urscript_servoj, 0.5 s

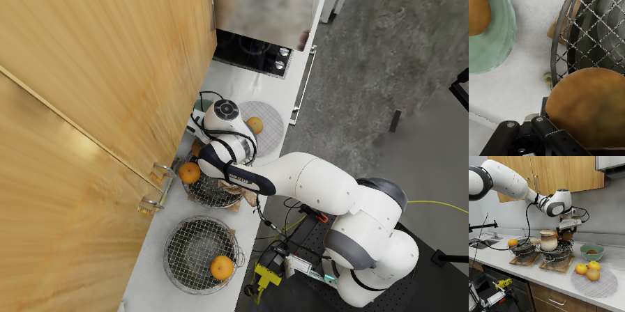R joints -7 16 8 -109 16 136 -68, 669 43 378, 20 22 -95, -85 53 -5, 67. Camera 353 220 1510, 18 -20 -96, -76 -65 0
servoj([-0.1276, 0.2708, 0.1401, -1.8940, 0.2787, 2.3655, -1.1908])
rq_move(60)

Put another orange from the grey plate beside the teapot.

servoj([-0.1269, 0.2515, 0.1480, -1.9428, 0.2884, 2.4204, -1.1963])
rq_move(176)
